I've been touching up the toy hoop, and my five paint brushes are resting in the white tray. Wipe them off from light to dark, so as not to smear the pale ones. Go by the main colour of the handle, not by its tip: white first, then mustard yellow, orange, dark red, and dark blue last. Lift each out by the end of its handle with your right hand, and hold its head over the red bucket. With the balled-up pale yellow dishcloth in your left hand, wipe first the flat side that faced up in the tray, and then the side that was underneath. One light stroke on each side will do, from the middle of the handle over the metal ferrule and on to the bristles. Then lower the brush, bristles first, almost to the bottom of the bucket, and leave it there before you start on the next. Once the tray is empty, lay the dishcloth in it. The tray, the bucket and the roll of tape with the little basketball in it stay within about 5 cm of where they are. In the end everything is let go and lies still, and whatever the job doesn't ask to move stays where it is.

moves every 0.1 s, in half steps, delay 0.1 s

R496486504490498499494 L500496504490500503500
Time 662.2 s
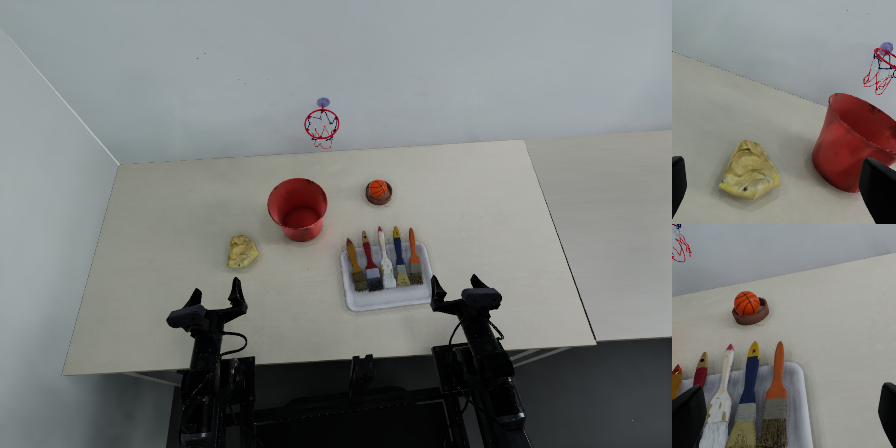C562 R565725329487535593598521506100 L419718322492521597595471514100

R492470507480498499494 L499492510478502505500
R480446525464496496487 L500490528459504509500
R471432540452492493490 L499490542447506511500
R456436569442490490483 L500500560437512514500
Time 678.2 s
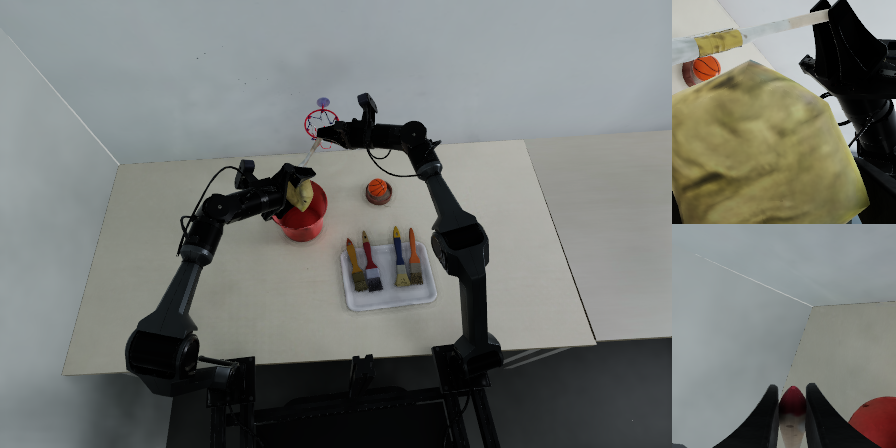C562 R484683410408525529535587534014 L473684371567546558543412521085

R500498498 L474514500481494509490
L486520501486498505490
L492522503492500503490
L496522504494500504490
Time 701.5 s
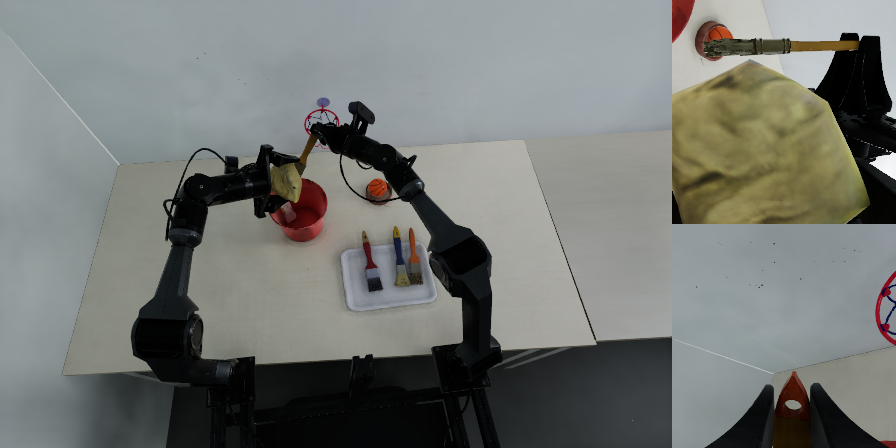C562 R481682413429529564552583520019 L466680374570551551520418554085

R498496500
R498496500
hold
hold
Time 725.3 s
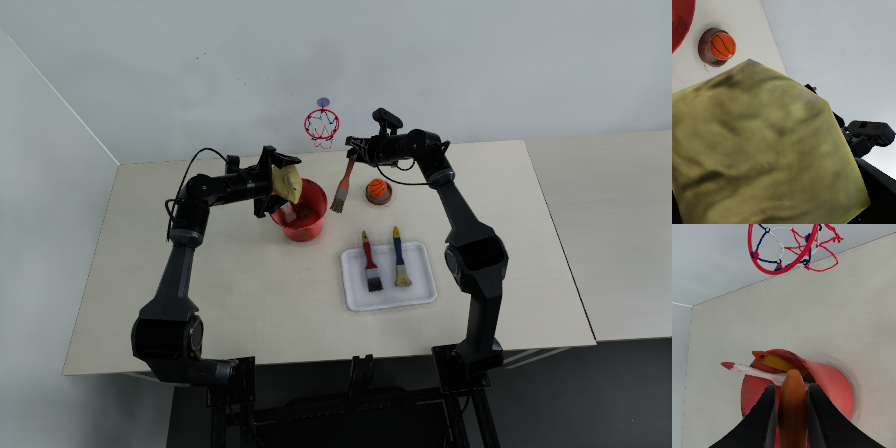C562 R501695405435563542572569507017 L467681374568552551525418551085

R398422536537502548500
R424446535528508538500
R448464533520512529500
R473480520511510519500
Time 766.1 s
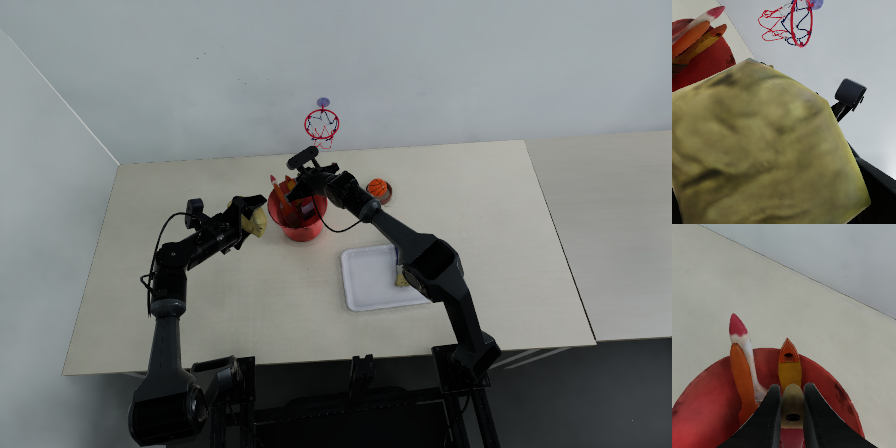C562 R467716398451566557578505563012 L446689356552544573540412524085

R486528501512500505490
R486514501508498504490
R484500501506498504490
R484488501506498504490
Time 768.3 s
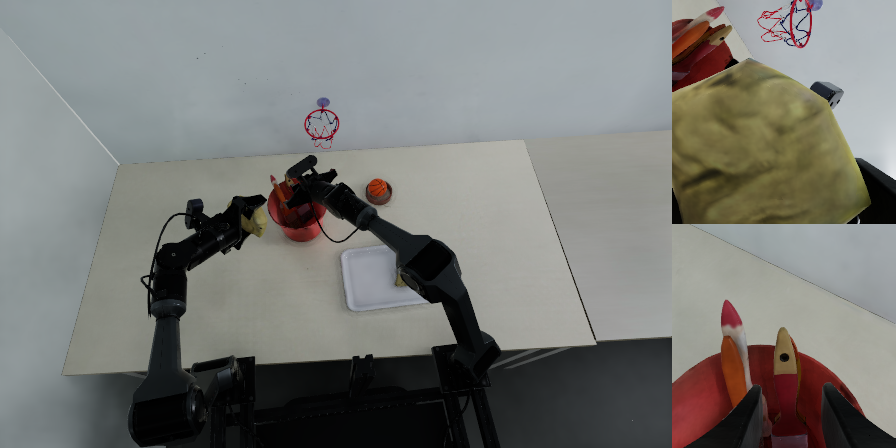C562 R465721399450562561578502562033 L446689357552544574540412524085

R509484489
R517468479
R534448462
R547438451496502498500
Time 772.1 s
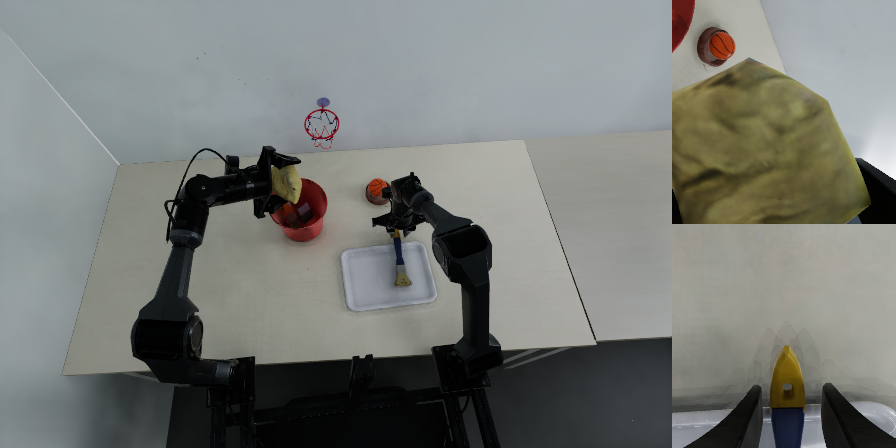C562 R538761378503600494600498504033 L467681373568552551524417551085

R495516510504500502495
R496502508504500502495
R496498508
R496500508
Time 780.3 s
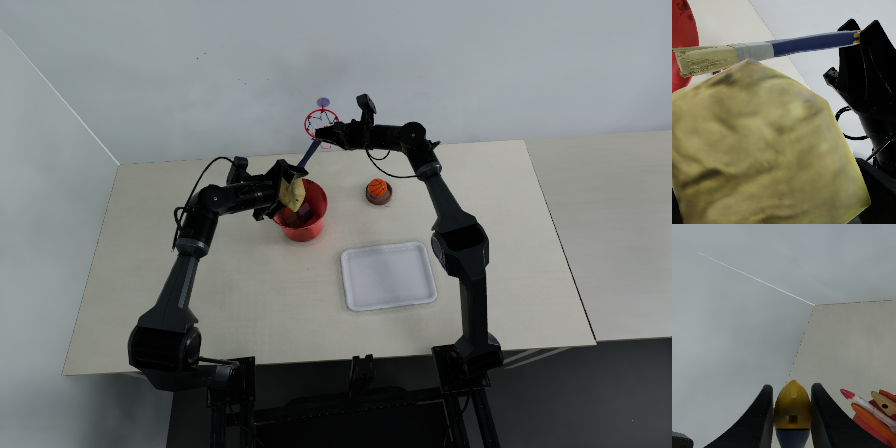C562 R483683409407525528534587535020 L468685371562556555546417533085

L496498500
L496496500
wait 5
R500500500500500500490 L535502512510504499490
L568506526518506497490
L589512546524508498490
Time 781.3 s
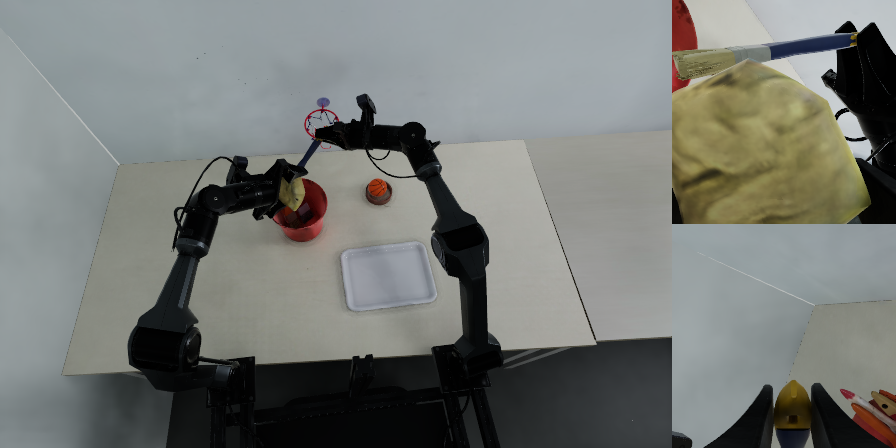C562 R483683409407525528534587535020 L469684372562555556546417530085

L594524560524508496490
L585534575524508498490
L575530585526506498490
L561524580518504497490
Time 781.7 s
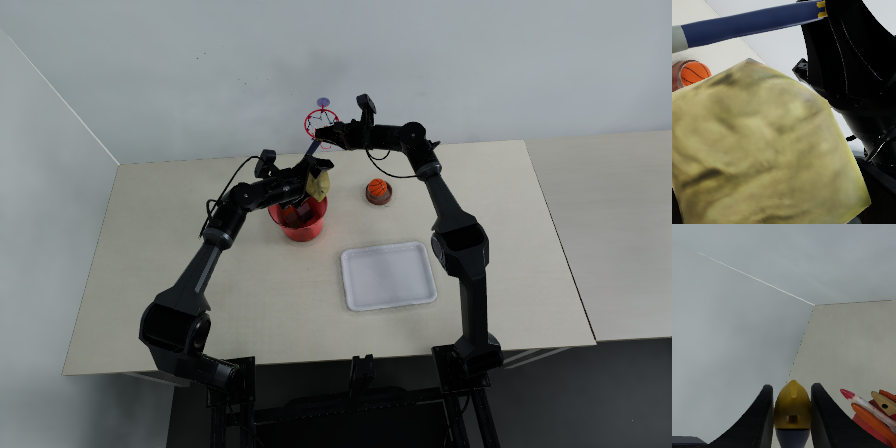C562 R483683409407525528534587535020 L482687379566547559546413518085

L550520569510500499490
L523512554
L499508542
L485512523
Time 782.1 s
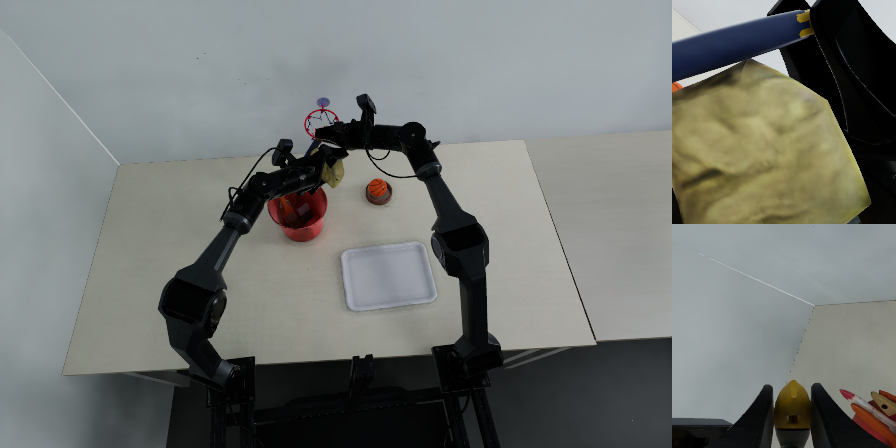C562 R483683409407525529534587535020 L491690391568541560545411510085

L477518509
L464528496
L455538483
L447538479
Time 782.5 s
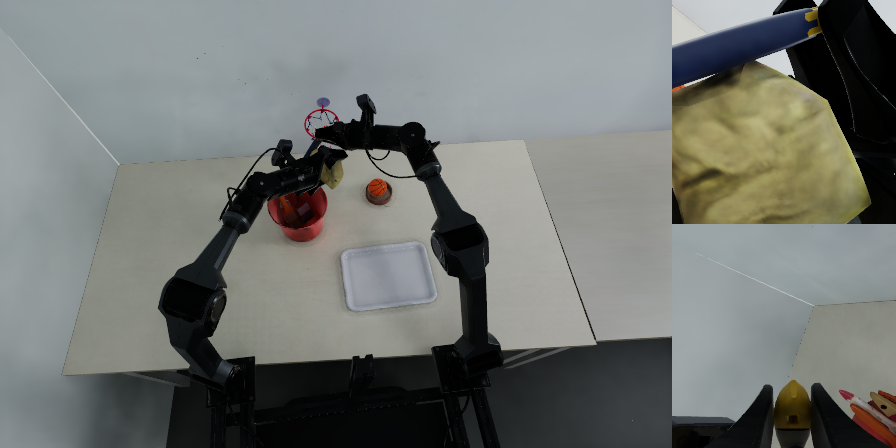C562 R483683409407525529534587534020 L490692390569541559546411509085

L443536478500494500490
L441536478500494500490
L441536478500492500490
L439538480500492502490
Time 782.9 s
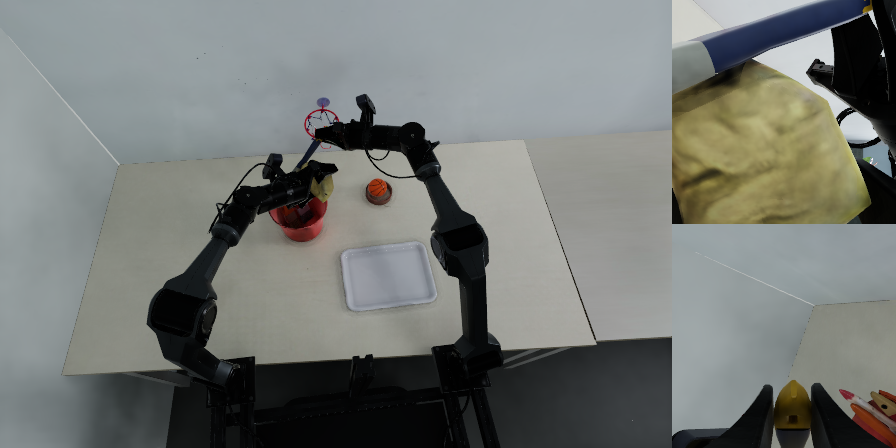C562 R483683409407525528534587534020 L484696383571541558545411508085

L439538480500490502490
L437538480500490502490
L437538480500490500490
L454530467500490500490
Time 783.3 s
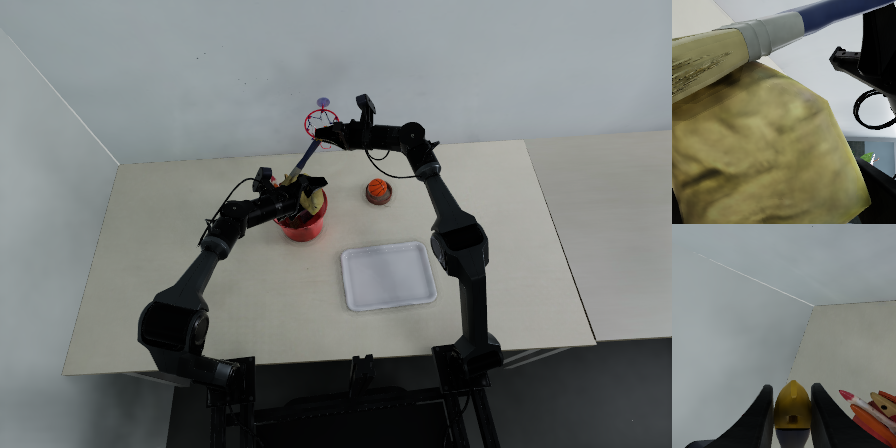C562 R483683409408525529534587534020 L478700377571541557545411508085

L471522450500490502490
L484514465500490502490
L495508482
L500506494
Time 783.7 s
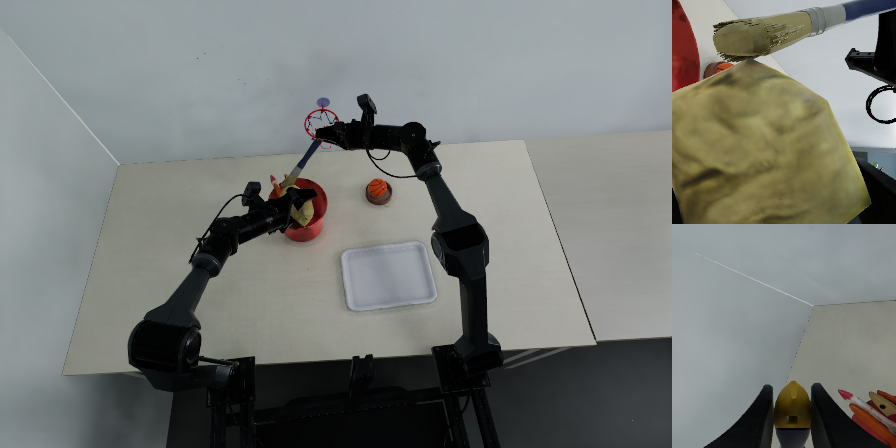C562 R483683409408525529534587534020 L472703371567541561545411510085

L502508496
L502508496
L504508496
L504506496
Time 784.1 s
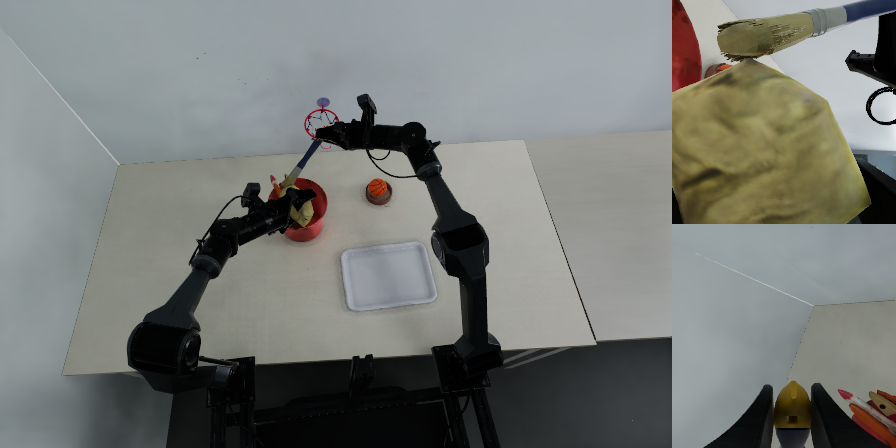C562 R483683409408525529534587534020 L472703371567541562545411510085

L502504498
hold
hold
hold
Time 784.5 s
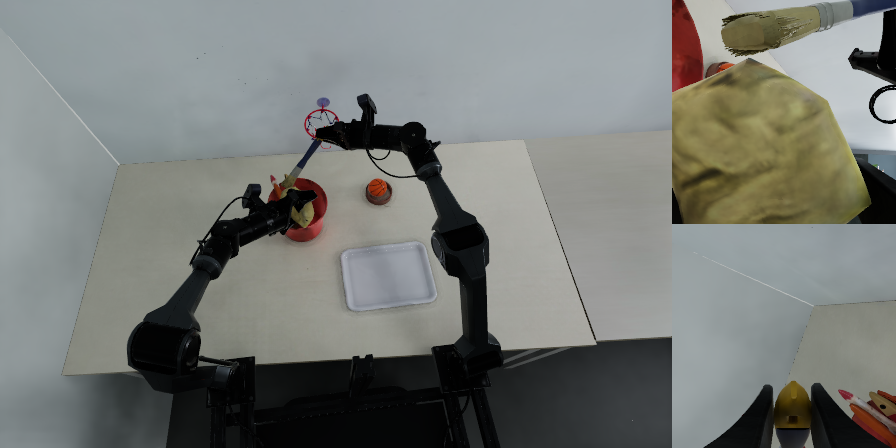C562 R483683409408525529534587534020 L472704370567541562545412510085

L500458498
L498416494
L489390513
L480386529
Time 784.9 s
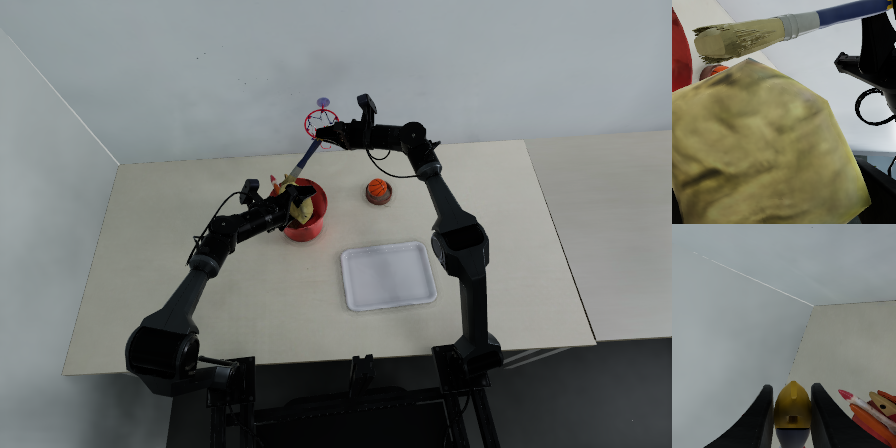C562 R483683409408525529534587534020 L472697371567541562545411510085

L462418560
L446452587
L439482604494500502490
L439490610494500502490
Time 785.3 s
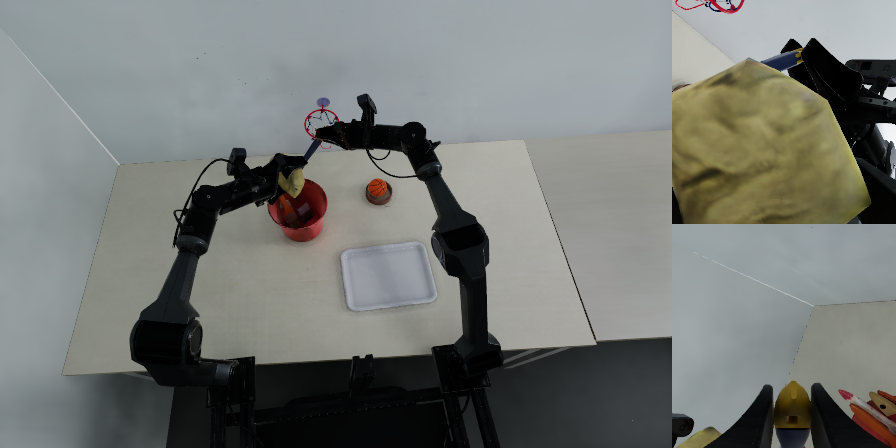C562 R483683409408525529534587534020 L467681381568539562545411508085

L457500614
L473510615
L511534605
L544554593
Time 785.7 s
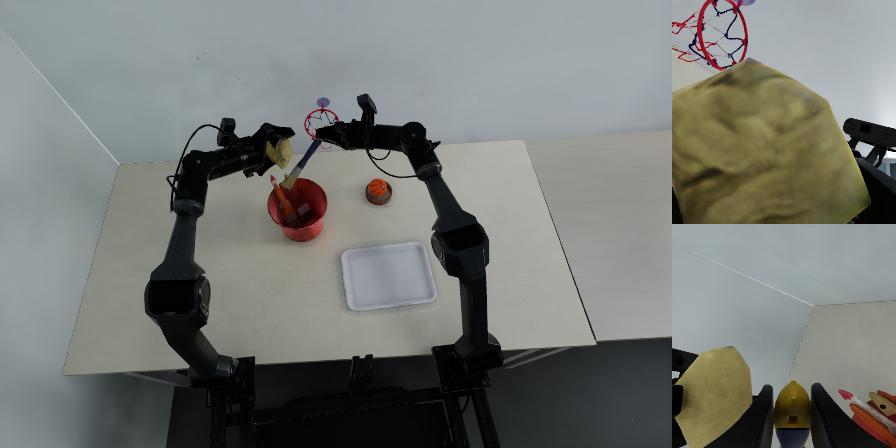C562 R483683409408525529534587534020 L460680398568540562545411508085

L557556574
L556548562
L542528531
L532510506
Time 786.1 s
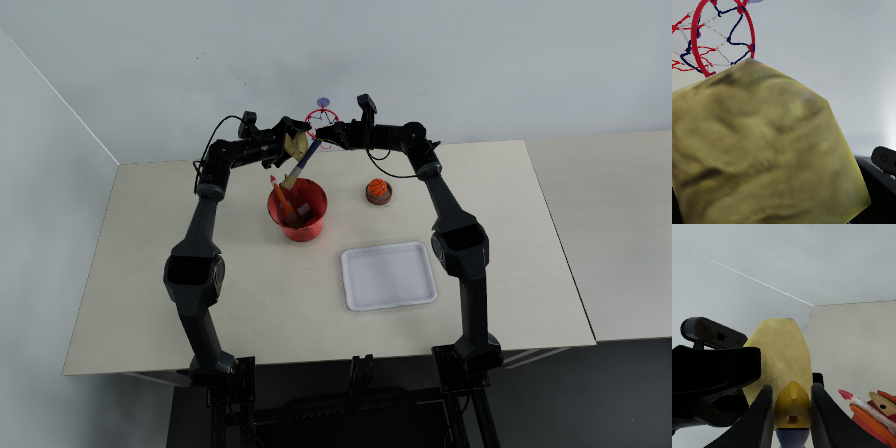C562 R483683409407525529534587534020 L469689411568542560545411510085

L515506491
L503512480
L494516470
R502498504 L486520463
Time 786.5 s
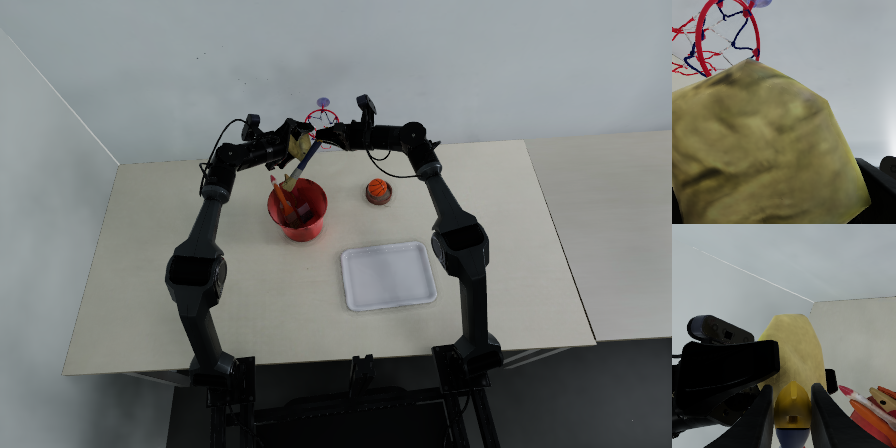C562 R483683408407526527534587535020 L470691411566542563545411511085

R502498506 L481524459
R501498508 L479524457
R503500508 L481524457
R503500508 L481522457
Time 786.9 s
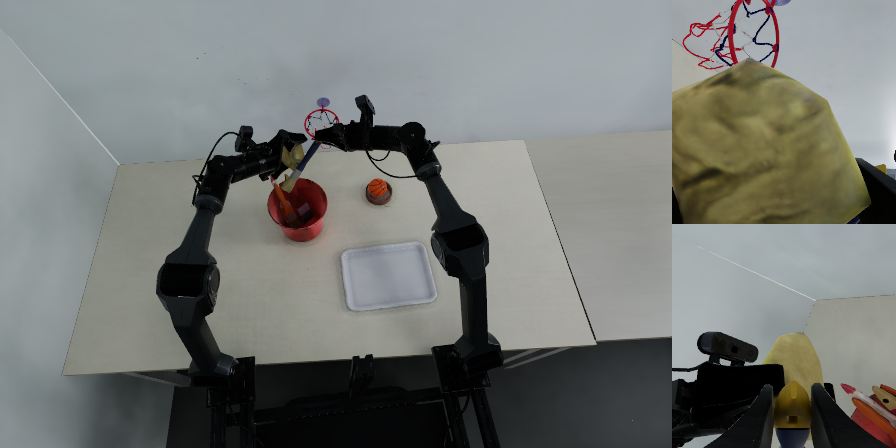C562 R483683408407526527534587535020 L465695406565542563545412512085

R504500506 L481522457500506500490
R504500506 L481522455500506500490
R502500504 L483524455500506498490
L483524453500508498490
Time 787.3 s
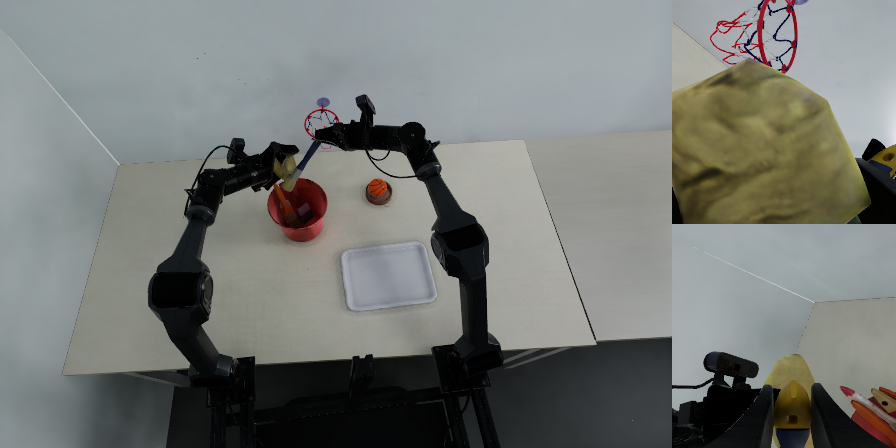C562 R483683408407525527534587535020 L460699400565542564545412512085

L483522453500508498490
L483522453500508498490
L466514466500508498490
L451504479500508498490
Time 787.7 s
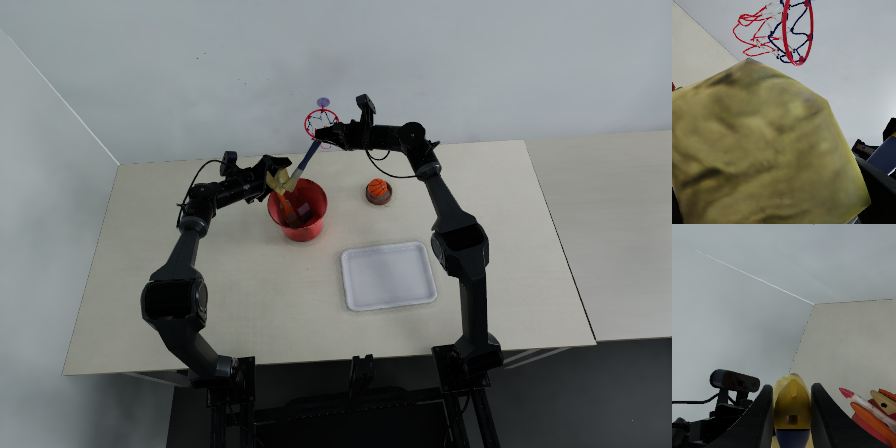C562 R483683409407525528534587535020 L455703394565542564545412512085

L465498488500506500490
R500502496 L480498493
R498504494 L492500496
R498502494 L498498496
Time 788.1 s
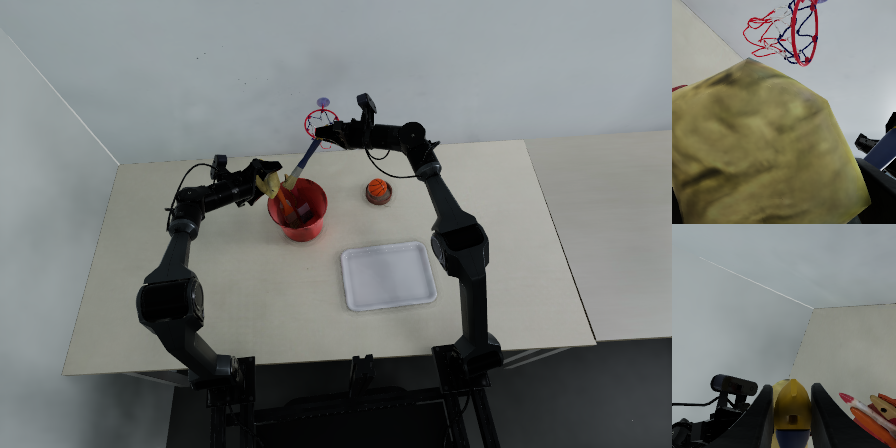C562 R483683410408525530534587535020 L450704392566541562544411511085

R498502494 L498498496
R498502494
R500502496
hold
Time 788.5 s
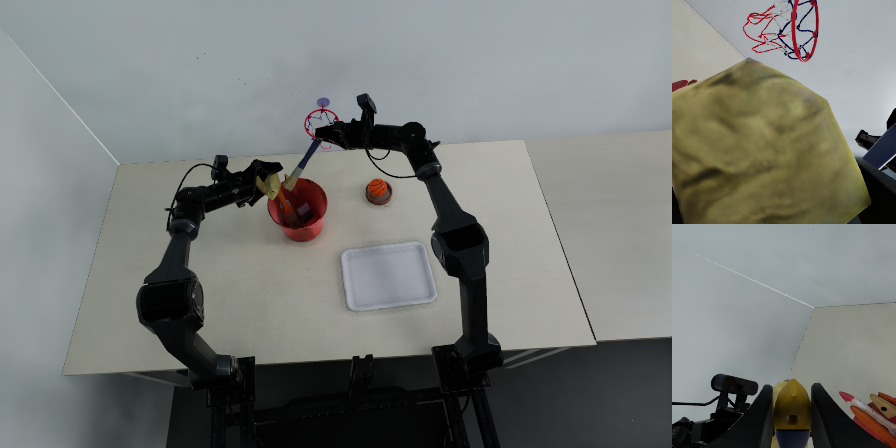C562 R483683409408525529534587535020 L450704391567542561545411511085

L498496502
L498496502
hold
hold
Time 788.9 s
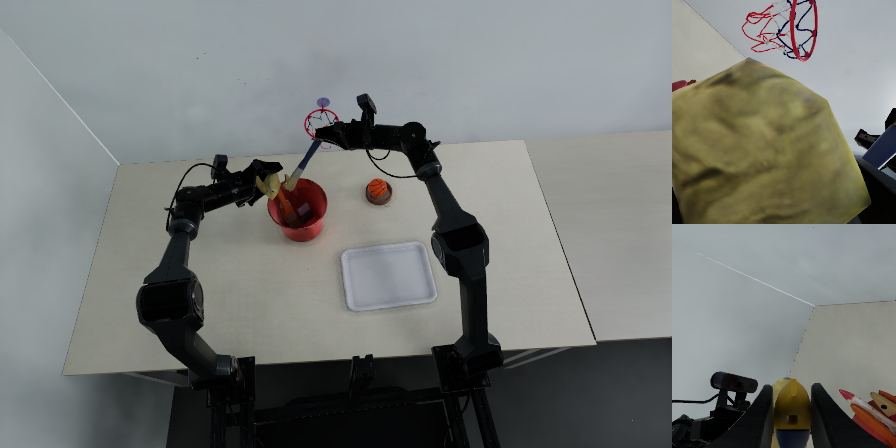C562 R483683409407525529534587535020 L450704391567541561545411510085

hold
L491490485
L482482469
R492506494506500492490 L468468440
R485510489513500485490 L461464419
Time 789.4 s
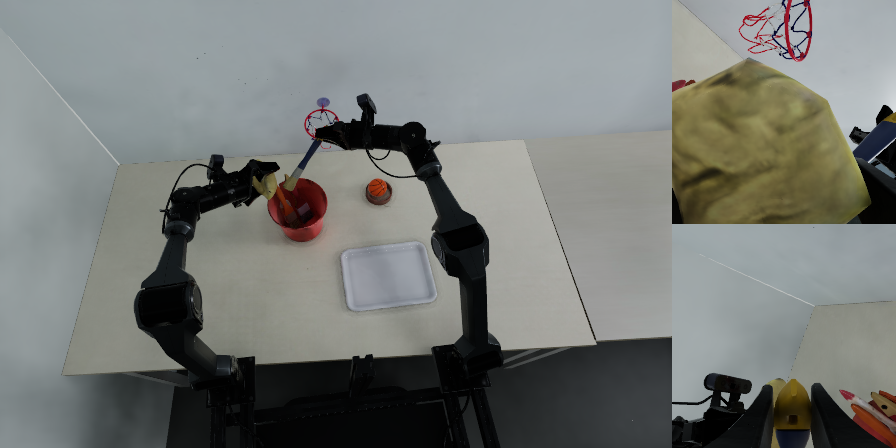C562 R483683409407525529534587535020 L448701389567541562545411509085

R471520478522500471490 L468462402494492498490
R462524470528502462490 L479464392492484498490
R450528461535504452490 L499472390490474495490
R448530461539504448490 L515478393490470495490
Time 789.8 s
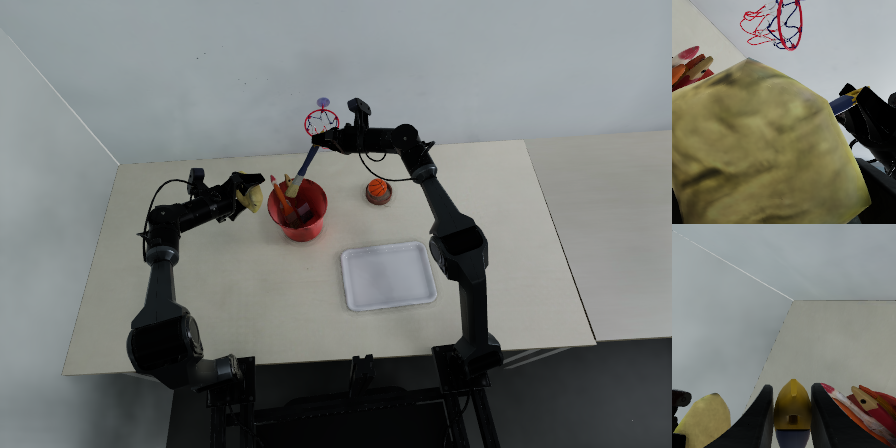C562 R480686406412536531547577543020 L442692372564541565545411512085

R450532463541506446490 L517488415490468495490
R452534465541506446490 L514496437490470497490
R454536465541506448490 L506504468492480498490
R454538467541506448490 L501508490494488498490
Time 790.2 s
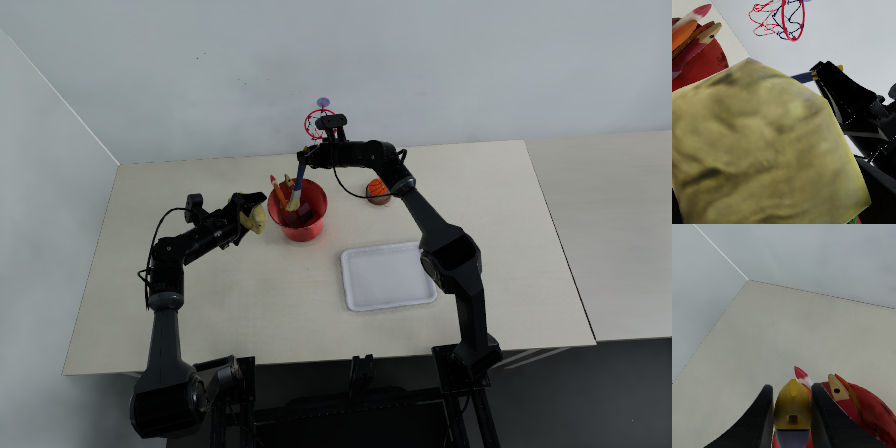C562 R471691398426554541566548557020 L446688357555543572541411521085

R454556469539506452490 L496510502496494500490
R456574469537506456490 L498510504
R461588476532504466490 L498508504
R467592480526502474490 L498508504
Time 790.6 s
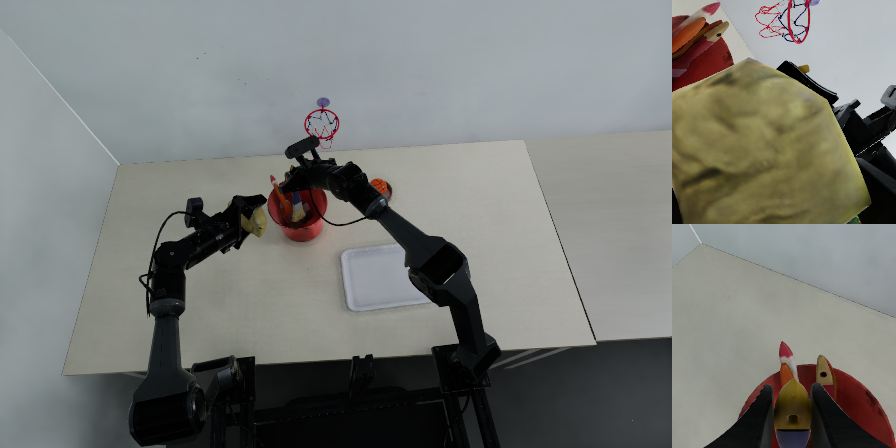C562 R463702392444563553577516562020 L446688356553544573541412524085

R473584486519500485490 L498506502
R480580493515498491490 L498506502
R484570497510498495490
R486562497506496498490
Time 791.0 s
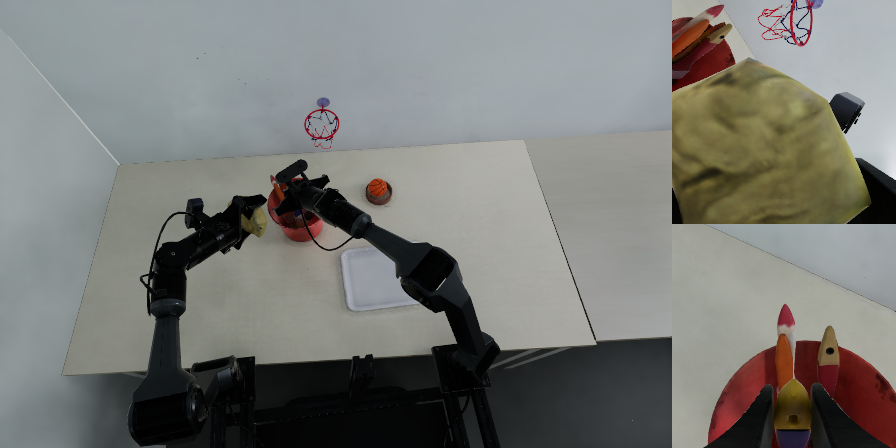C562 R461716389451564559579503562020 L446689356552544573540412525085

R486538495504496500490
R486520493504494500490
R486506493504494500490
R488504493504494500490
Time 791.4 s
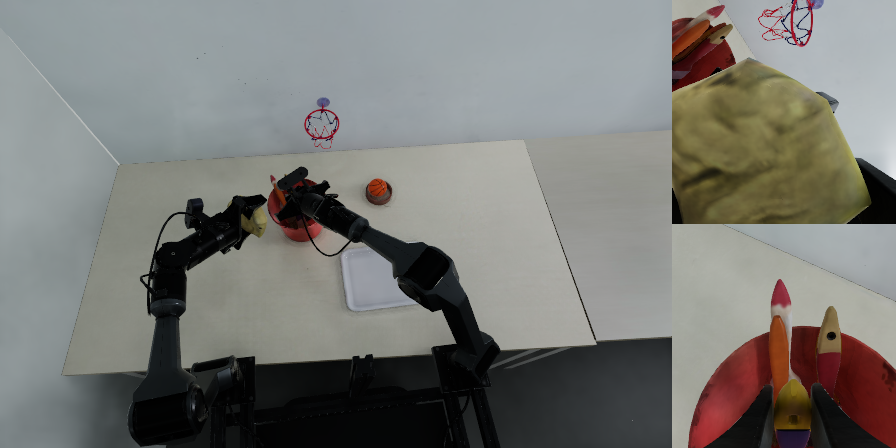C562 R461722390452564560579502561020 L446689356552544573540412525085

R488504493504496500490
R488504493504496500490
R490504495
R494504496
